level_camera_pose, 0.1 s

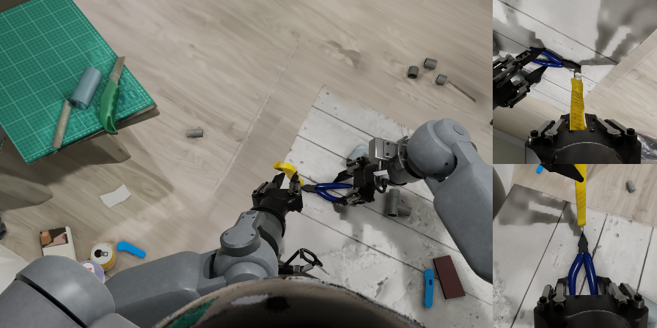R 194 1016 334, -42 91 5, 11 0 99, 45. L 86 912 336, 30 62 73, -94 32 11, 22. Camera 1029, 0 93 37, 100 0 0
R549754334458591505511500599045 L522728334530562573406532511022

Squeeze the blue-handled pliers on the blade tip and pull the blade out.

R548756334459591505511500599000 L520723335530561573406533511000
